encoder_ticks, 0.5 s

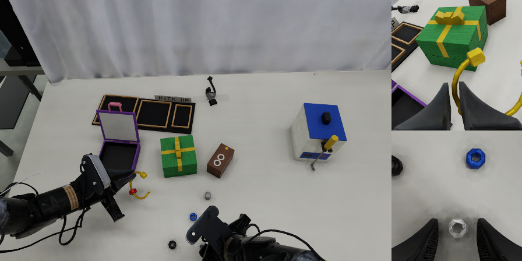R joints 58 105 -39 -44 5 52, 192 -11 17, 27 32 -91, 76 -65 0, 35. L joints 11 105 -24 65 -54 -1, 319 190 82, 61 -63 -48, -78 -58 -23, 4. Camera 75 18 655, 56 3 -83, 5 -100 0
2709,3243,1599,1551,2108,2636,35,2169,3242,1778,2793,1435,2035,4

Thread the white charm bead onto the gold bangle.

2707,3253,1588,1542,2108,2646,36,2169,3242,1778,2793,1435,2035,0
